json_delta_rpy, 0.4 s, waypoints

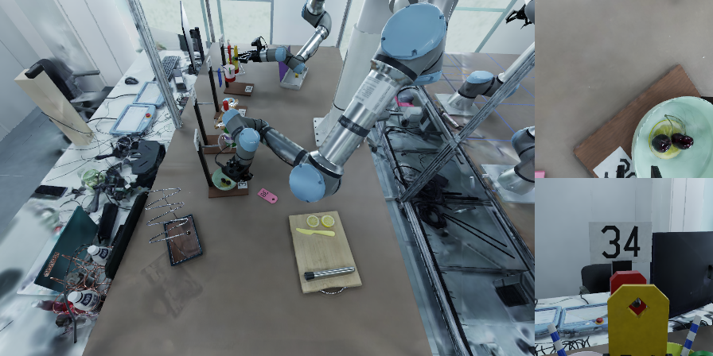R 642 -442 239, 94 -26 -22, -27 -96 0, 47. L 552 463 112, 24 -11 -96, 84 -47 27, 25. Camera 403 1107 996, 1 -59 -80, -100 -4 2

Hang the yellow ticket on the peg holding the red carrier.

{"right": {"position": {"x": 5.1, "y": -0.6, "z": -0.8}, "rotation": {"roll": -0.1, "pitch": -0.5, "yaw": -0.7}, "grip": 0.08}, "left": {"position": {"x": 0.1, "y": 0.3, "z": 0.1}, "rotation": {"roll": 0.0, "pitch": 0.0, "yaw": 0.1}, "grip": 0.30}}
